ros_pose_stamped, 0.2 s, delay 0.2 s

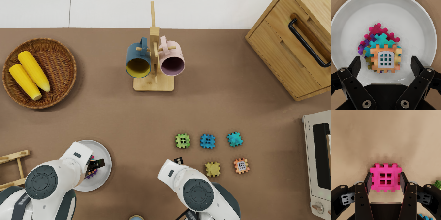R 374 -59 27, 0 3 -100, 96 28 1, 53. L 410 284 46, 0 3 -100, 26 -96 -3, 87. Camera 487 4 911, 15 -1 -99, -2 -100 1
right_pose: {position: {x: 0.3743, y: -0.0594, z: 0.0268}, orientation: {x: -0.599, y: -0.801, z: -0.013, w: 0.010}}
right_gripper: {position: 0.0530}
left_pose: {position: {x: 0.4101, y: 0.2842, z: 0.0464}, orientation: {x: -0.991, y: -0.133, z: -0.003, w: 0.016}}
left_gripper: {position: 0.0868}

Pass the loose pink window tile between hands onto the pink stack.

right_pose: {position: {x: 0.3744, y: -0.0615, z: 0.0269}, orientation: {x: -0.600, y: -0.800, z: -0.010, w: 0.006}}
right_gripper: {position: 0.0763}
left_pose: {position: {x: 0.4101, y: 0.2841, z: 0.0464}, orientation: {x: -0.991, y: -0.133, z: -0.003, w: 0.015}}
left_gripper: {position: 0.0472}
